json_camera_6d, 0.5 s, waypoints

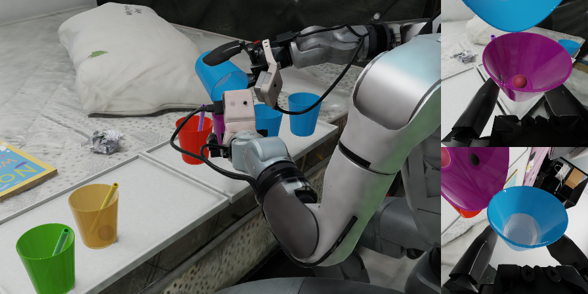R -7 -129 855, -95 26 19, -30 -50 -81, 63. L 20 -19 873, -15 -17 97, 99 -8 14, 63. Camera 513, 0 -88 -48
{"right": {"position": [-0.007, -0.129, 0.855], "rotation": [0.115, 0.824, -0.555, -0.298, -0.504, -0.810], "gripper": 0.063}, "left": {"position": [0.020, -0.019, 0.873], "rotation": [-0.053, -0.982, -0.181, 0.987, -0.079, 0.138], "gripper": 0.063}}

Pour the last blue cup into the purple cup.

{"right": {"position": [-0.007, -0.132, 0.857], "rotation": [0.101, 0.825, -0.556, -0.306, -0.506, -0.806], "gripper": 0.047}, "left": {"position": [0.020, -0.019, 0.873], "rotation": [-0.053, -0.982, -0.182, 0.987, -0.079, 0.139], "gripper": 0.047}}
